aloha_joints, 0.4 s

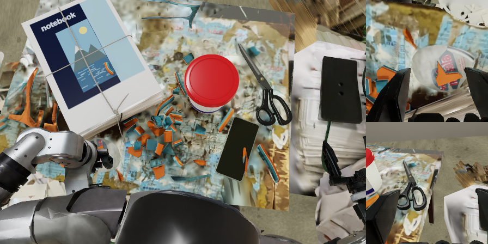R joints 2 -25 -56 -33 18 54 66, 237 -279 174, 89 35 -27, 36 -93 -5, 81. L joints 51 79 39 -36 24 -56 -70, 68 233 68, -8 -3 -100, -27 96 -1, 57. Camera 63 20 704, 24 6 -97, 26 -97 0
[0.897, 1.380, 0.683, -0.636, 0.412, -0.973, -1.228, 0.70, 0.041, -0.431, -0.975, -0.572, 0.310, 0.949, 1.151, 1.00]

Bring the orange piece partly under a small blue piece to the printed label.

[0.663, 1.852, 0.315, -0.714, 0.433, -0.580, -0.950, 0.70, 0.041, -0.431, -0.975, -0.572, 0.310, 0.949, 1.151, 1.00]
